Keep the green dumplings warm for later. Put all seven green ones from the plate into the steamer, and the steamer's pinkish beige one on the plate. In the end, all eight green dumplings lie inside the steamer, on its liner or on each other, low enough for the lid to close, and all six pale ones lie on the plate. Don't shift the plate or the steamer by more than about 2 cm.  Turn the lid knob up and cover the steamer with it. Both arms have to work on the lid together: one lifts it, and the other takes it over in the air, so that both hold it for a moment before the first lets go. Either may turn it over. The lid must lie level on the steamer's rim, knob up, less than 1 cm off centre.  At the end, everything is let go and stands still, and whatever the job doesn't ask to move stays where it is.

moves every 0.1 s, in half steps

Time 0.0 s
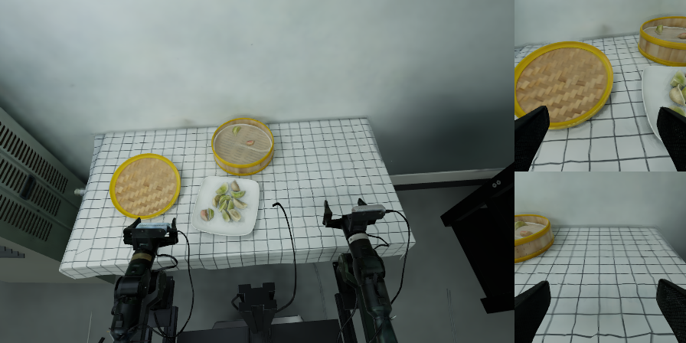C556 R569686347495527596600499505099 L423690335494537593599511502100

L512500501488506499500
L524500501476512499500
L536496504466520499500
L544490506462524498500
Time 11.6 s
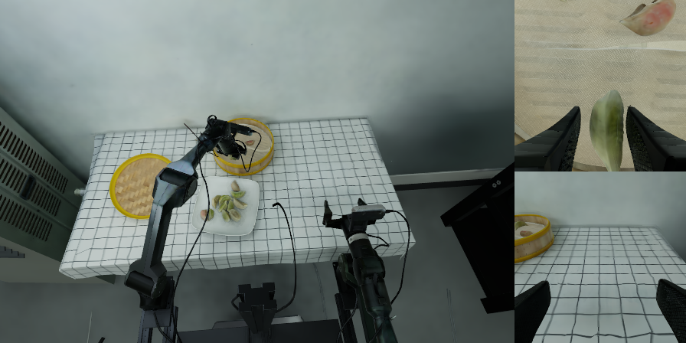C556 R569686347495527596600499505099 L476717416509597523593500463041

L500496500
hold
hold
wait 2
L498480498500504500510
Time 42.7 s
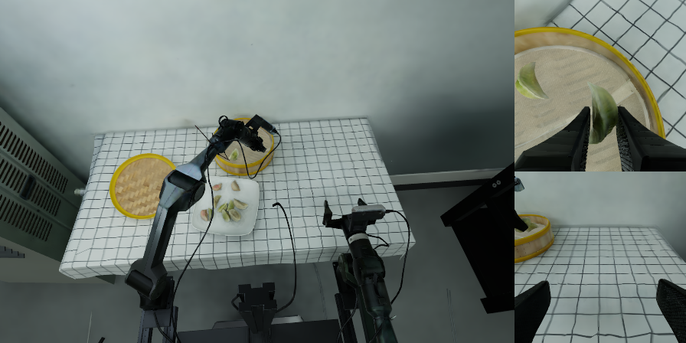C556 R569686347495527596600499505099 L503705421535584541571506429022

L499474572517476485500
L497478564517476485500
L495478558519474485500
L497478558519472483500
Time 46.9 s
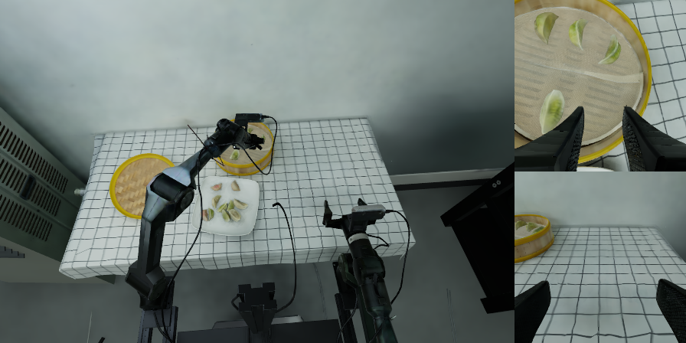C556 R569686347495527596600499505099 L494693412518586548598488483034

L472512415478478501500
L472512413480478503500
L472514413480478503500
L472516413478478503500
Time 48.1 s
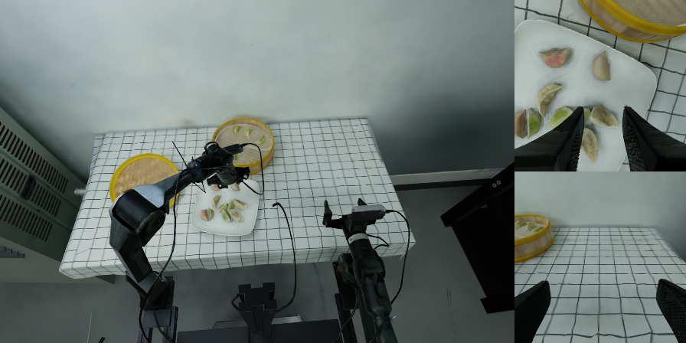C556 R569686347495527596600499505099 L479700370505598521596490525034

L477550421478478499500
L486536447486484499500
L488532451488486499500
L490530454490488500500
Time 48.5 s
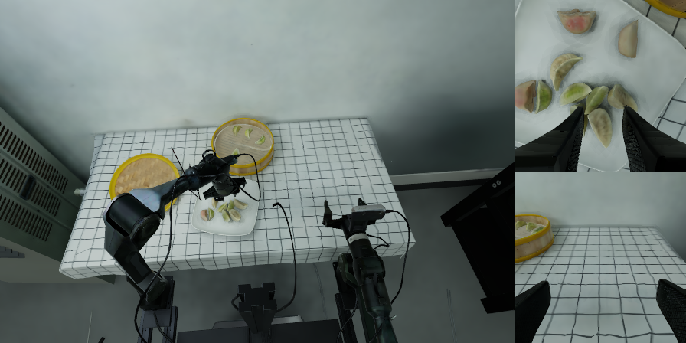C556 R569686347495527596600499505099 L475705361503599513593492535034

L488532451488486499500
L492524466490490500500
L493522470492492500500
L495520472494492500500
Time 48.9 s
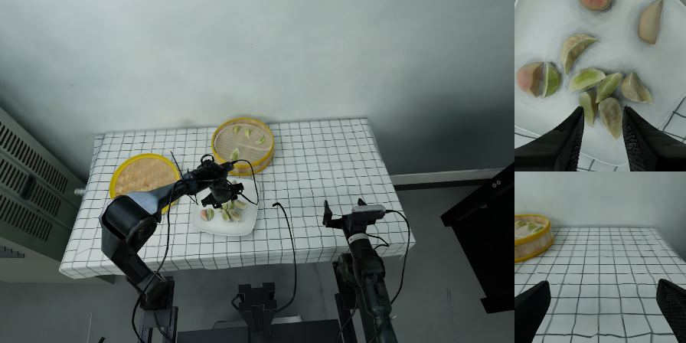C556 R569686347495527596600499505099 L474707356503600508592494540034

L493522472494492502500
L493520474494494502500
L495518478494494502500
L495518478494494500500
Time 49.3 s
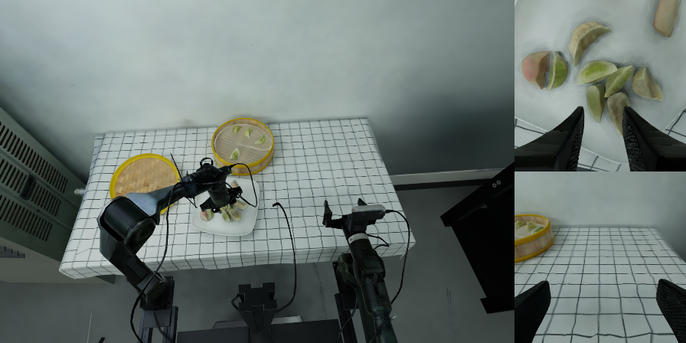C556 R569686347495527596600499505099 L473709353503600506590495544034

L495518478494494500500
L495518478496496500500
L497514484
L498512490
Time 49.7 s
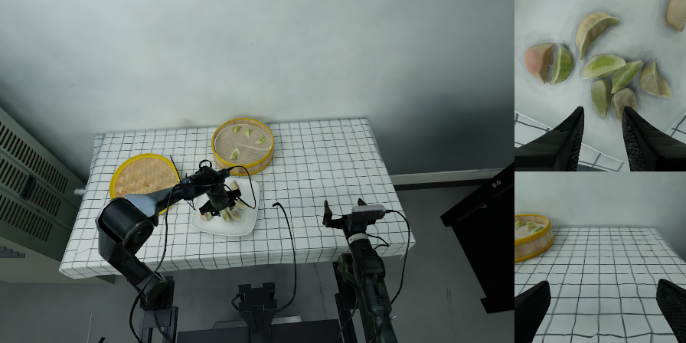C556 R569686347495527596600499505099 L472710351504600504589495545034

L498508492
L498508492
L498510492
L498510492
L500508494
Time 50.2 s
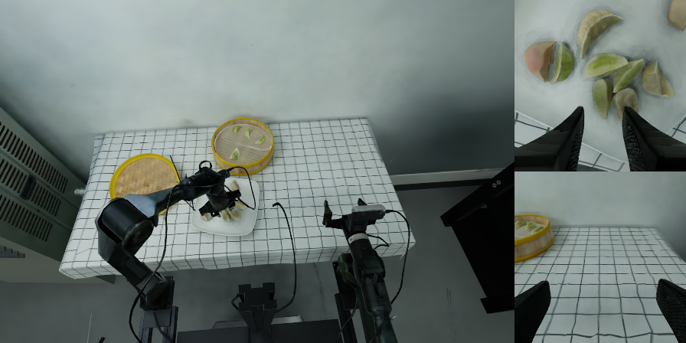C556 R569686347495527596600499505099 L472710350504600504589495545034

L500506496
L500504498
hold
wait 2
L498518498498502502495
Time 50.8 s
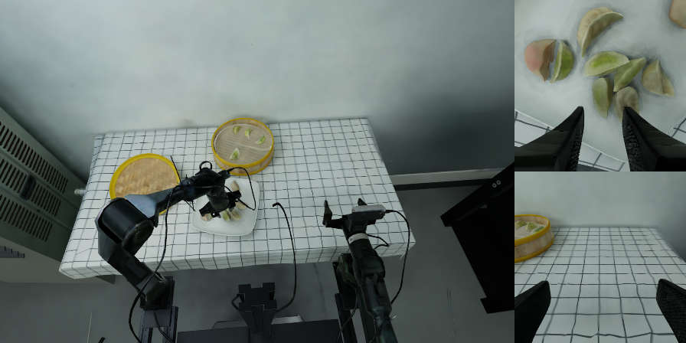C556 R569686347495527596600499505099 L472711350503600504589495546033

L498534496498502502495
L498532496500502502495
L500532498
L500530502
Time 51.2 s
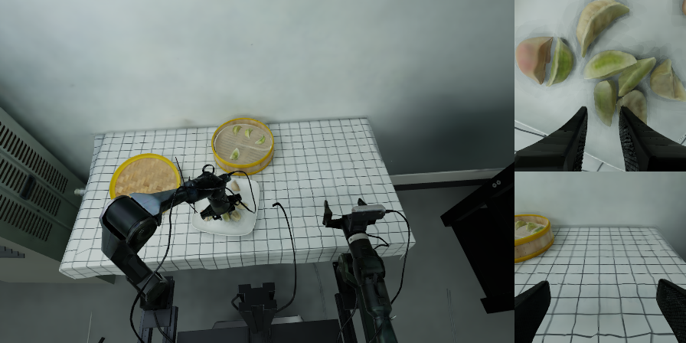C556 R569686347495527596600499505099 L472716349503600504589496545028

L500530502
L500522502
L498518502
L498518502
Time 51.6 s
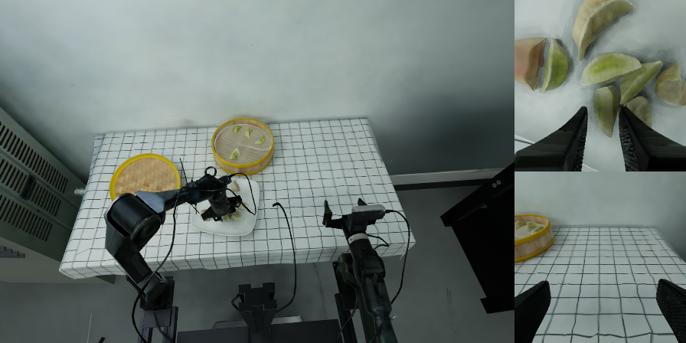C556 R569686347495527596600499505099 L472719349503600504589495545028

L498520500
L498520500
L500522500
L498518500
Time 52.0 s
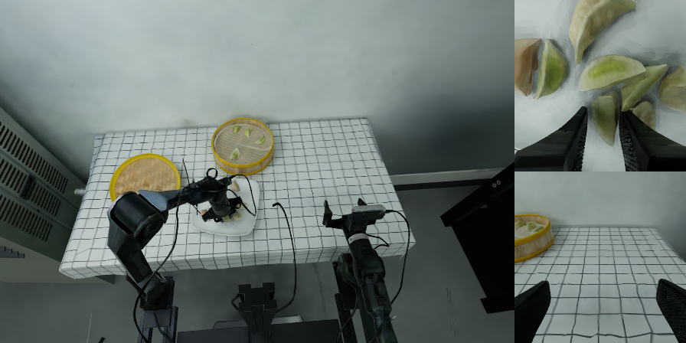C556 R569686347495527596600499505099 L472721350503600505589495545028

L498512498
L496508498
L498506498498502500495
L498504498498502500495
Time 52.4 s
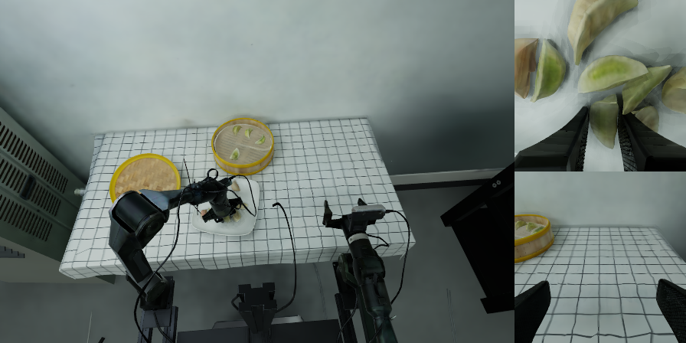C556 R569686347495527596600499505099 L472722350503600504589495545025

L496504498498502502492
L496504498498500502492
L498504498498500500492
L498502500498500500492
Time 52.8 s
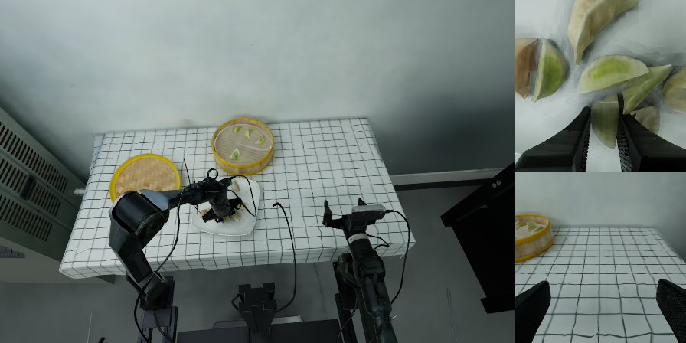C556 R569686347495527596600499505099 L472722349503600504589495545022

L498502500498500500495
L500504498498500500495
L500502498500500500506
hold
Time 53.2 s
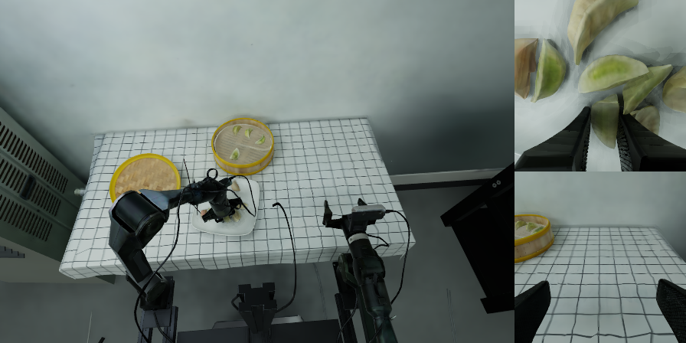C556 R569686347495527596600499505099 L472723349503600504589495545022

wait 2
L498478500
L498454498
L500430502504508502500
L503406512510516500500
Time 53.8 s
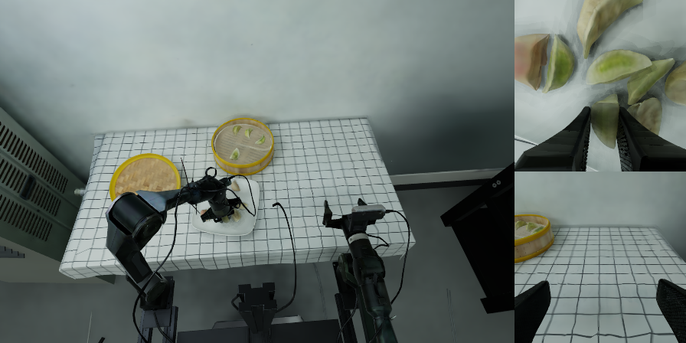C556 R569686347495527596600499505099 L472719348502600502590497544022

L509396532518524499500
L510398544522530499500
L513410559524530501500
L515420571524530501500
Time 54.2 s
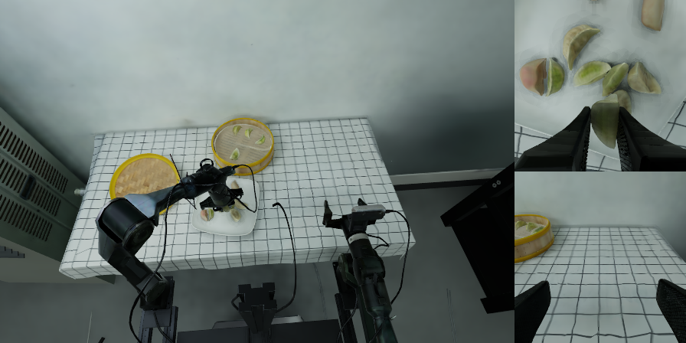C556 R569686347495527596600499505099 L474707354503599510595494530022

L514432583524528499500
L514446589522526501500
L512462593520522501500
L514470593518520503500
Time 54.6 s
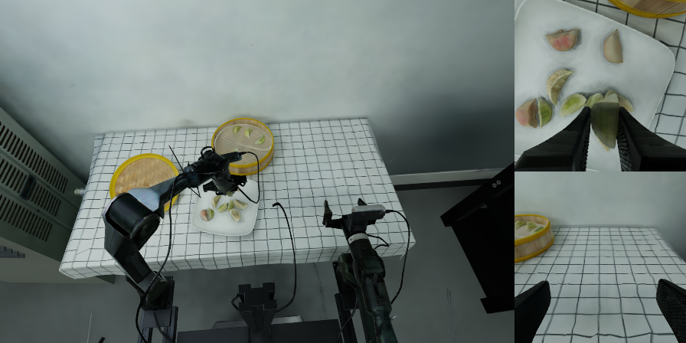C556 R569686347495527596600499505099 L477702367505598517598492517022

L514474595518520501500
L514474595518520501500
L514474595520522501500
L516472597520520501500
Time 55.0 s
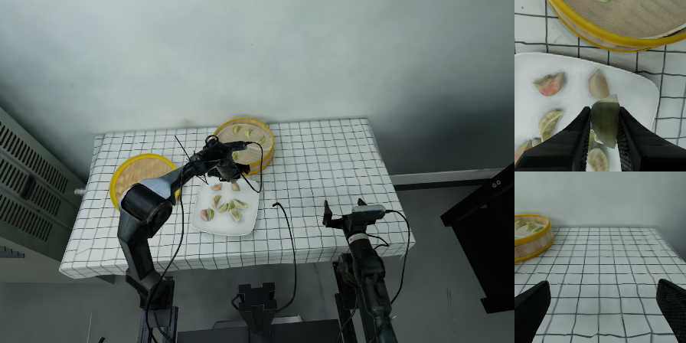C556 R569686347495527596600499505099 L479702381506597522600492505022

L518470597522520501500
L518470599522520499500
L518470597522520499500
L518468599522520499500
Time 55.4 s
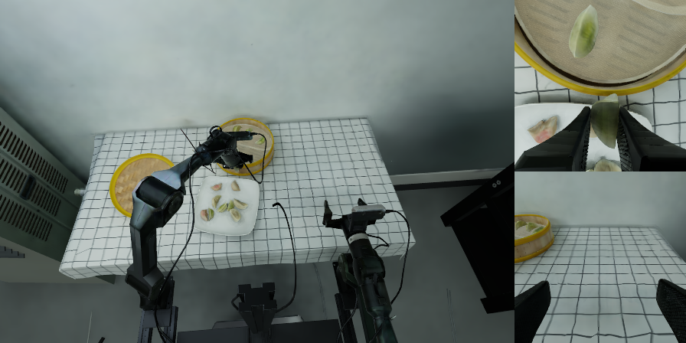C556 R569686347495527596600499505099 L482702395509596528600493494022

L518468599520520499500
L518468597520518499500
L516472593518518499500
L516474589516518499500
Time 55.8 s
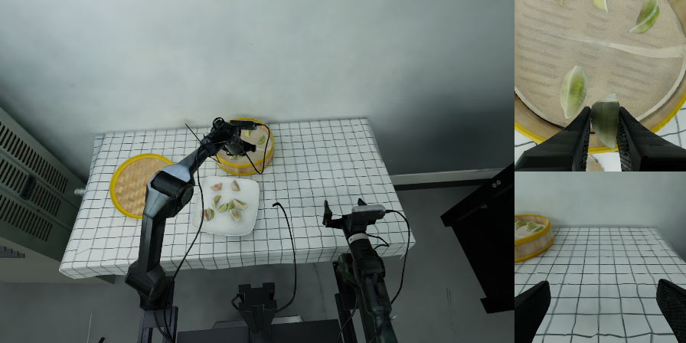C556 R569686347495527596600499505099 L486703410512593534598494483022

L516480587518518499500
L516486585518520499500
L511482559516514499500
L510488548514516501500
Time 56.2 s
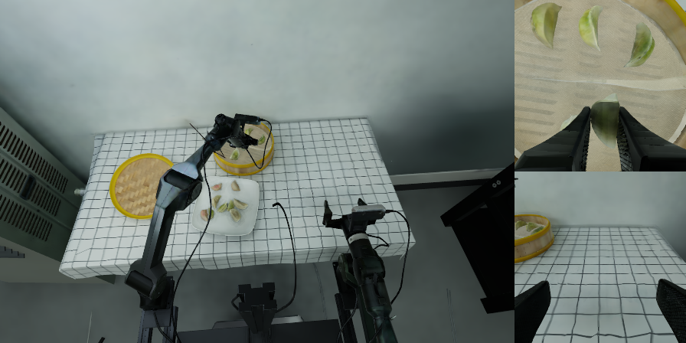C556 R569686347495527596600499505099 L488707421515591538596495473022

L508490544514518503500
L510492546514520503500
L505486532512514501500
L501486522510510500500
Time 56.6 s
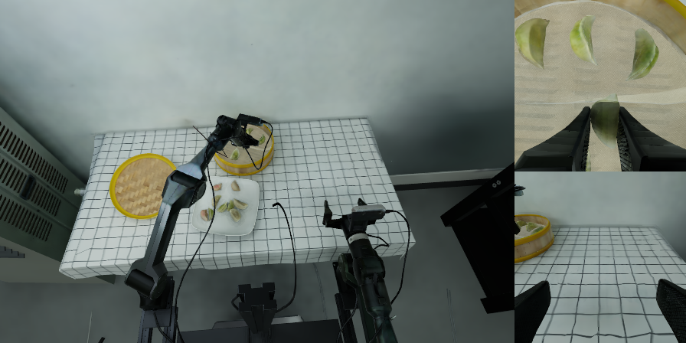C556 R569686347495527596600499505099 L490711426517590539593498464022

L501484516508506498500
L503484518510506498500
L503482518510504496500
L503478520512504497500
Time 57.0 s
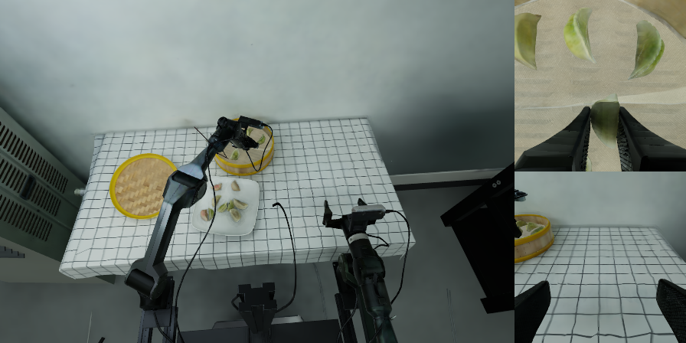C556 R569686347495527596600499505099 L490715426518591538592499460022

L501478518510504496500
L501484516508504498500
L499488514508504498500
L499480512508502498514
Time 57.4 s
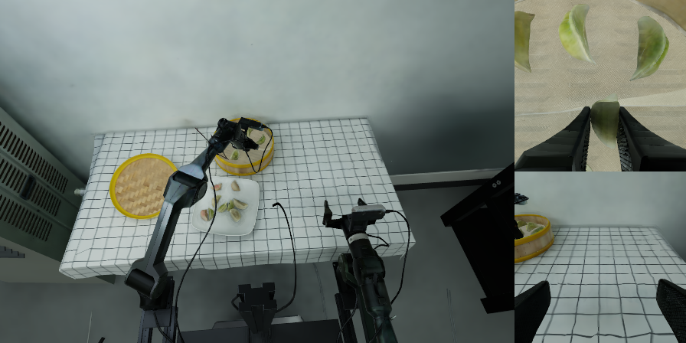C556 R569686347495527596600499505099 L490717427518591538591499458022

L501470514510500496512
L499470512508500498506
L499468512508500498500
L499466512508500498500
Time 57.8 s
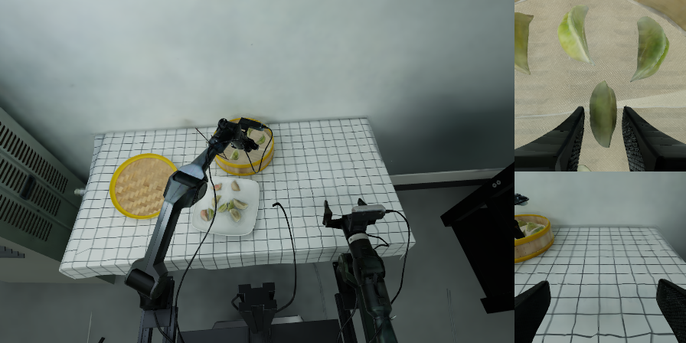C556 R569686347495527596600499505099 L490717427519590539591499458033

L499466512508500498500
L500468510508500498500
L500472510506500498500
L500476508
L500482506
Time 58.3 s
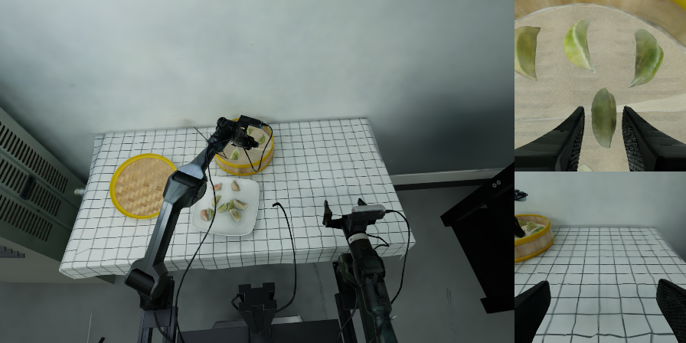C556 R569686347495527596600499505099 L490715428520589541591499458033

L498492502
hold
hold
hold
L498478494
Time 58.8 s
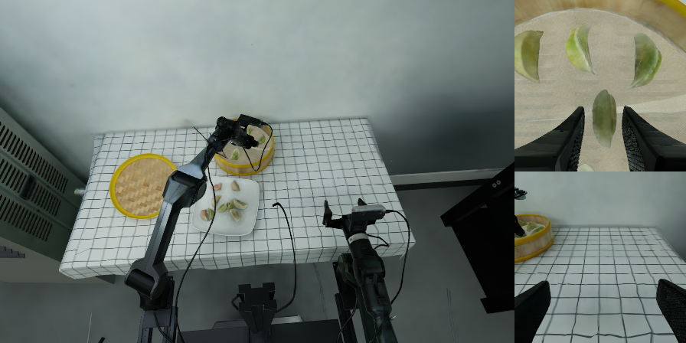C556 R569686347495527596600499505099 L490714429520589542591499458033

L496454492
L493434480
L489424470
L482438449494500504500
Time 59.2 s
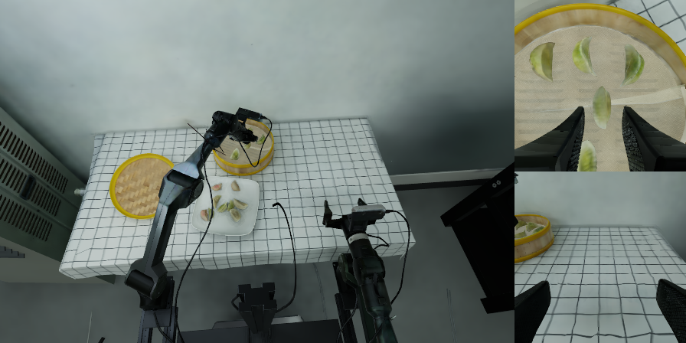C556 R569686347495527596600499505099 L489701426521588543590500457033

L479460433486502507500
L476486419480502509500
L476500413480502509500
L476510409480502509500
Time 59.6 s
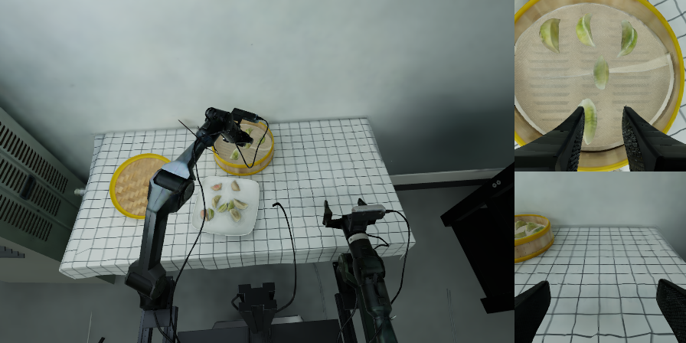C556 R569686347495527596600499505099 L484696415517592536590500457033

L478514409482502509500
L482514409484502507500
L484514409484502507500
L484516411484500507500
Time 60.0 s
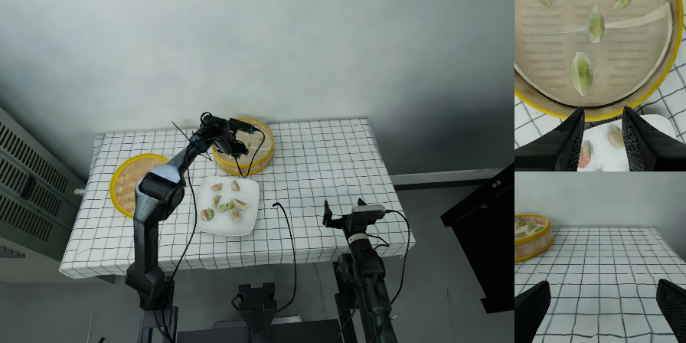C556 R569686347495527596600499505099 L480696401513595527590500456033

L484518413484500507500
L482524411484500507504
L480528411484500507500
L480534411484500507500
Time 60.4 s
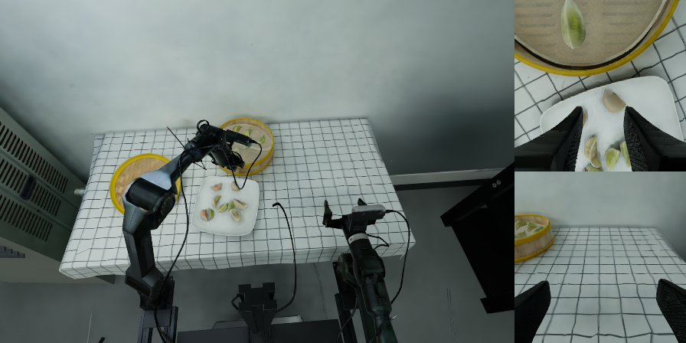C556 R569686347495527596600499505099 L476697387509598519590500455036

L482536415486500507500
L484542417486500507500
L484546419486500505500
L490536444490500504500
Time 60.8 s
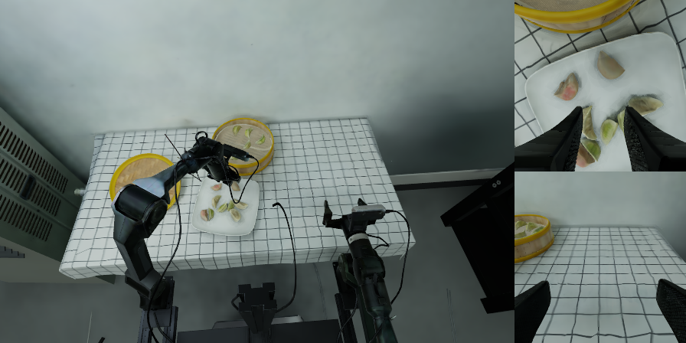C556 R569686347495527596600499505099 L472702374506599512589500455036

L490534450492500504500
L492534452492500504500
L492536450492500504500
L496530464494500502500
